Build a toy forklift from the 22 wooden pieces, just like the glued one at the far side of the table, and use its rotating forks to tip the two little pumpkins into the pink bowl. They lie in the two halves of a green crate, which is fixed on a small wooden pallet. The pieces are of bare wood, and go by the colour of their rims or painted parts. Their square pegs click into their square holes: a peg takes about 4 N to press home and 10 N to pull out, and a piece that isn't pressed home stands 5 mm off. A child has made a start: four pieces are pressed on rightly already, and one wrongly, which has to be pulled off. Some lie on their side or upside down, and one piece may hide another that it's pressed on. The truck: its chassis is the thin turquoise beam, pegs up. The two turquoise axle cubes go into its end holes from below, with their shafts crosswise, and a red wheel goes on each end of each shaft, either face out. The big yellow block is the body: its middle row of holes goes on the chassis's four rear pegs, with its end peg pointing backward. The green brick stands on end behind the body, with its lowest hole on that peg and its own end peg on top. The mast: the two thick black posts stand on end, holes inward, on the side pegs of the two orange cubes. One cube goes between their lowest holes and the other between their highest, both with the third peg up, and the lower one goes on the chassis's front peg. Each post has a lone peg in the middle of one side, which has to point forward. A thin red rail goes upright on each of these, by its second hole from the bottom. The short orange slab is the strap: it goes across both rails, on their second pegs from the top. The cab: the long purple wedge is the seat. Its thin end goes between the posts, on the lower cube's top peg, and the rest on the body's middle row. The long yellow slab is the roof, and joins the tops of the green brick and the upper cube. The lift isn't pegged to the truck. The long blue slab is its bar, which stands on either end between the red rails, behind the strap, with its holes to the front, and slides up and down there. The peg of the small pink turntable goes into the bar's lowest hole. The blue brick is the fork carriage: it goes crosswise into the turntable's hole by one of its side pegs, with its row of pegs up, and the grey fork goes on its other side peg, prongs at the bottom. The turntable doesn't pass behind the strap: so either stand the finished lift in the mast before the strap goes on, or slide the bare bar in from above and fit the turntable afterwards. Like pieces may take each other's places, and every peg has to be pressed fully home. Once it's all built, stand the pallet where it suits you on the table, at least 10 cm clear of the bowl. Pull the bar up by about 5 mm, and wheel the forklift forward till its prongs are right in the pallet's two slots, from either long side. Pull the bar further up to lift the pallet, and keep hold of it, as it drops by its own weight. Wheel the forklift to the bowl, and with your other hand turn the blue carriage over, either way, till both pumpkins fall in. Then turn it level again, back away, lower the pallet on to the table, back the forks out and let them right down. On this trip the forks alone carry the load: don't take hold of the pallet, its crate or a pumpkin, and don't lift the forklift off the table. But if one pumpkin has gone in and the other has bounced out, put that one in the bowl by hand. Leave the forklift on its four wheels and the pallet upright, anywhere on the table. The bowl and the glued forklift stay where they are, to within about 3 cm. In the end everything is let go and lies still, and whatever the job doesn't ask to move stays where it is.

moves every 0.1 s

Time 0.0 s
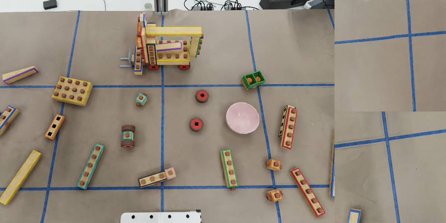C570 R696656313505600492599494486088 L287641314488599500599512494087

L503501499500499500495
L505501498500499500495
L520506494500495500495
L534509490501492499490
L556516484501486499500
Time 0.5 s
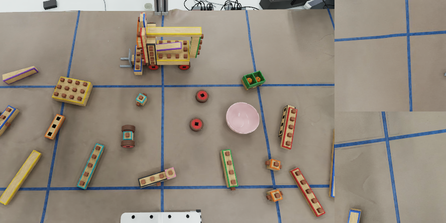C570 R696656313505600492599494486088 L289642313488599499599512496082

L575521479501482498500
L589525474502478498500
L599528471502476498504
L604529469502475498505
L607530468502474498505
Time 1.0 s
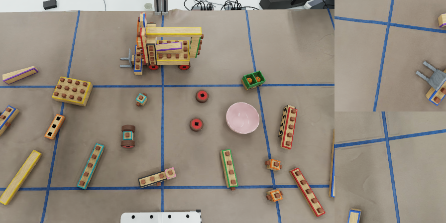C570 R696656313505600492599494486088 L313649306490599498598510517077

L608530467502473498505
L608530467502473498500
L608530467502473498500
L608530467502473497500
L609530467502473497500
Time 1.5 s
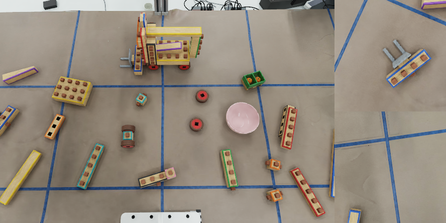C570 R696656313505600492599494486088 L345659297492600498590508543082

L609530467502473497500
L610530467502474497500
L610530467502474498500
L610530467502474498500
L610530467502473498500
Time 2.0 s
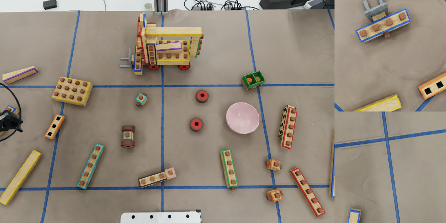C570 R696656313505600492599494486088 L381669287495600498573505568082

L610530467502473497500
L610530467502473497500
L610530467502473497500
L609531467502473497500
L603529469501475498500
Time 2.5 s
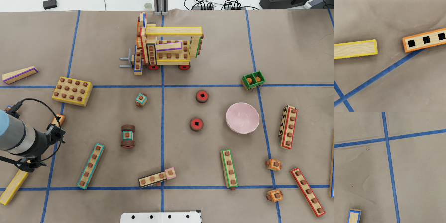C570 R696656313505600492599494486088 L410677278498600499554502584082

L597528471501476498500
L578522477501481498500
L561517482501485499500
L540511488501490499500
L524506493501494500500
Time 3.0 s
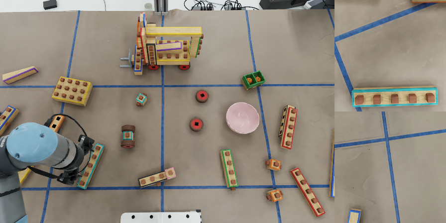C570 R696656313505600492599494486088 L436685271500600500534500594082

L513503496500497500500
L506502498
L503501499
hold
hold
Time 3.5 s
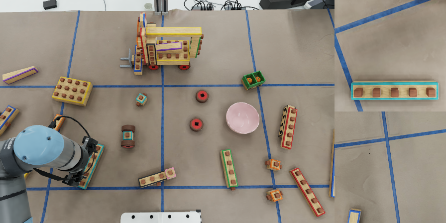C570 R696656313505600492599494486088 L438685270500600500532500595082

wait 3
L496506501
L493512501
L488521502500499500500
L484529502
L486530502
L489529501
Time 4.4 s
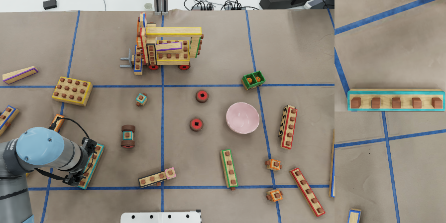C570 R696656313505600492599494486088 L436690270500600500532500595082

L493526501
L496523501
L497518501
L498513500
L499508500
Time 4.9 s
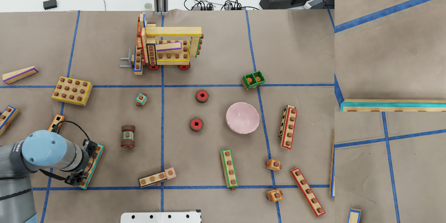C570 R696656313505600492599494486088 L434698271500600499531501595082

L500504500
hold
hold
hold
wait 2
L500500500500500500460
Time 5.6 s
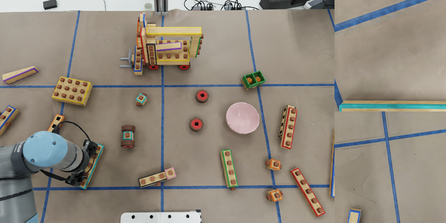C570 R696656313505600492599494486088 L434698271500600500531500595082

L500500500500500500460
L500500500500500500460
hold
L500500500500500500460
L500500500500500500460
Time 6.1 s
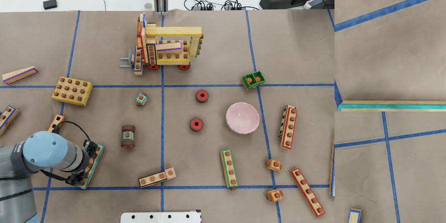C570 R696656313505600492599494486088 L434698271500600500531500595077

L500500500500500500460
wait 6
L500494500
L500488500
L502475502500502500490
L504463505500504500490
L515452516500514500490
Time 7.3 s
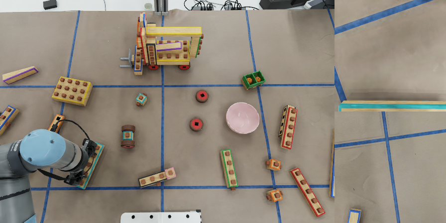C570 R696656313505600492599494486088 L434694271499600500533500594077

L525444525500524500490
L542442540500539500490
L554443551500551500490
L564453560500560500490
L569462566500566500490
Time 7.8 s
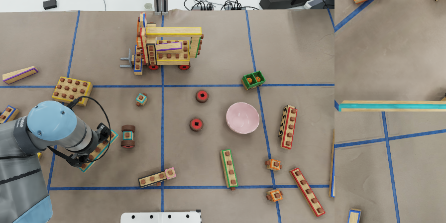C570 R696656313505600492599494486088 L445679281500600500563500578077

L572472569500569500490
L574477571500570500490
L575484572500571500490
L576489573500571500490
L573503570500569500490
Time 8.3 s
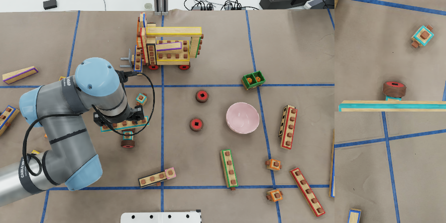C570 R696656313505600492599494486088 L467673302500600500599500517077

L570516568500566500490
L559524556500556500490
L548529546500545500490
L533524532500531500490
L520517520500520500490
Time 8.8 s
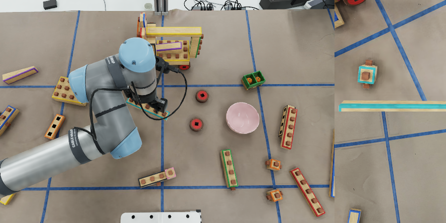C570 R696656313505600492599494486088 L486679320500600500590500456077

L511510512500511500490
L506505507500505499490
L503502504
L501500503
L501499502
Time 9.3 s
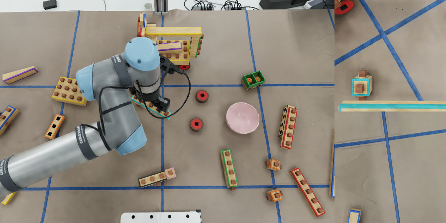C570 R696656313505600492599494486088 L488681322500600500587500450077

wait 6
L500501500
L500503501
L503508506500501501490
L505513510
L506516513
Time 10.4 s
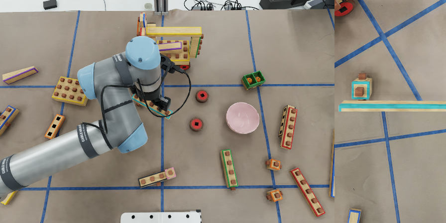C570 R696656313505600492599494486088 L488682323500600500587500450077

L507517514
L505514512
L504510509
L502506506
L501504503
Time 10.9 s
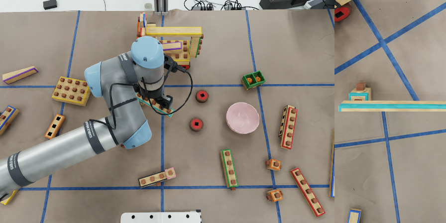C570 R696656313505600492599494486088 L490686326500600500586500450077

L500502502
hold
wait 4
L500500500500501499490
hold
L500501499
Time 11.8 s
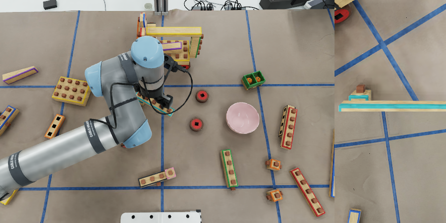C570 R696656313505600492599494486088 L490686327500600500586500449077

L499502499
L498503499
L499504499
L499504499
L500503499
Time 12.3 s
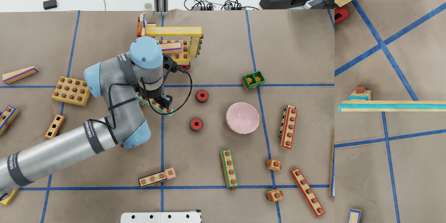C570 R696656313505600492599494486088 L490687327501600500586499449077

L500504499
L501504499
L501504500
L502504500
L503503500
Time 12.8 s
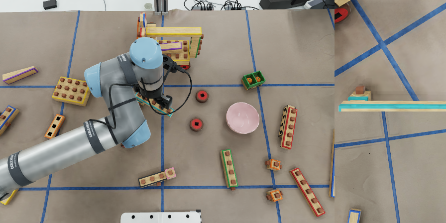C570 R696656313505600492599494486088 L490688327501600500586499449078

L503503499
L502503499
L501503498
L500502498
L500502498
L500502498
L500502498
L500502498
L500502498
L500502498
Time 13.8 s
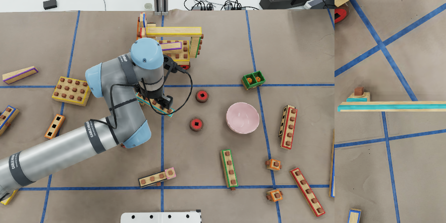C570 R696656313505600492599494486088 L490688327501600500586499449077

L499502498
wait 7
L501500501
L501502501
L501504501
L501506501
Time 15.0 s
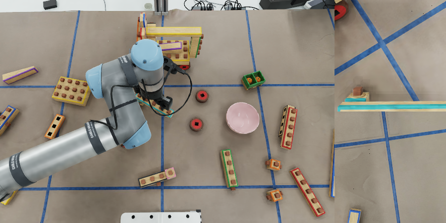C570 R696656313505600492599494486088 L490689326500600500586500449077

L501507500
L501506500
L501505500
L501504500
L501502500
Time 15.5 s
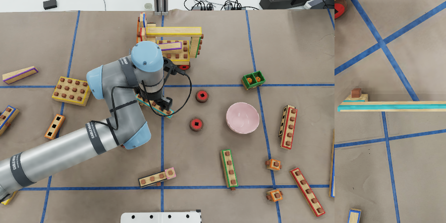C570 R696656313505600492599494486088 L490691327501600500586500449077

L501502500
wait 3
L500500500
hold
L500494500
L500489500
L498478498
L497467497500499499490
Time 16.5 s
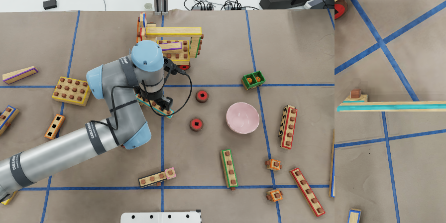C570 R696656313505600492599494486088 L490689326500600500586500449077

L484469487500494499490
L472474477501489499490
L454481461501481498490
L440486448501475498490
L429489437501471498490
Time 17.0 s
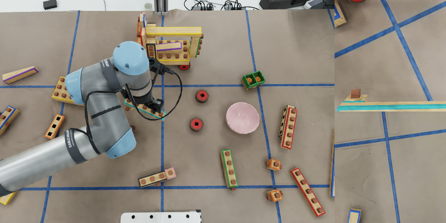C570 R696656313505600492599494486088 L482682320501600501591499458077

L421490430501468498490
L421490429501467498490
L422490430501468498490
L435491442501473498490
L448492453501478499490
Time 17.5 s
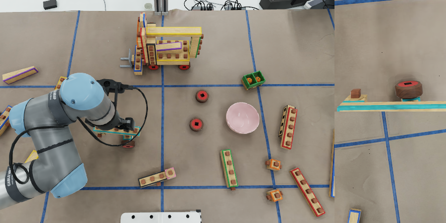C570 R696656313505600492599494486088 L457680298503600503600498492077

L465494469501485499490
L479496480501491499490
L489497489500495499490
L495498494
L498498497
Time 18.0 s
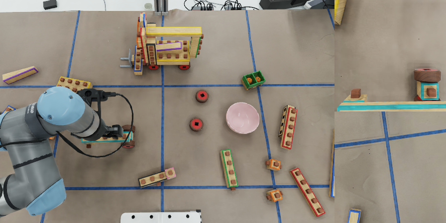C570 R696656313505600492599494486088 L450679292503600504600497503077

hold
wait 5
L501501502
L501503503
L500508508
L500513512
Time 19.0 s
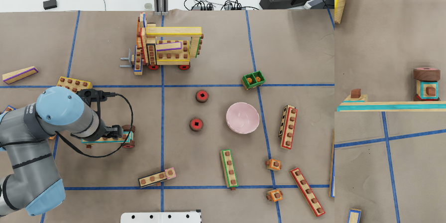C570 R696656313505600492599494486088 L450679292504600503600496503077

L499516515499500499490
L499518517
L499515514
L499511511
L499507507
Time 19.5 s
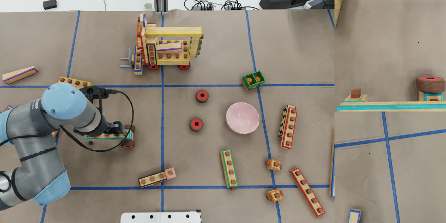C570 R696656313505600492599494486088 L450684296504600502600495503077

L500504505
L500502503
L500501502
hold
hold
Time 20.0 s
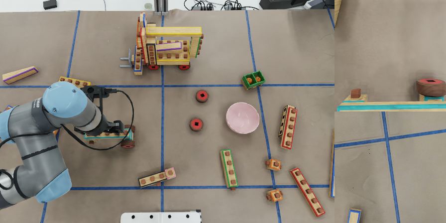C570 R696656313505600492599494486088 L450684297504600502600496503077

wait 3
L500501500
L500501500500500501490
hold
L500502500
L500503500
L500504499
L500504499
L500503499
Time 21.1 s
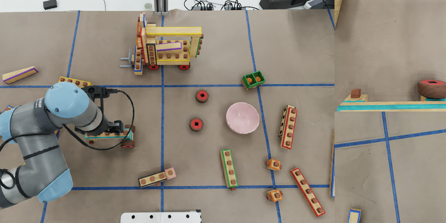C570 R696656313505600492599494486088 L450685297503600502600497503077

L500503499
L500503498
L500503498
L500503498
L499503498
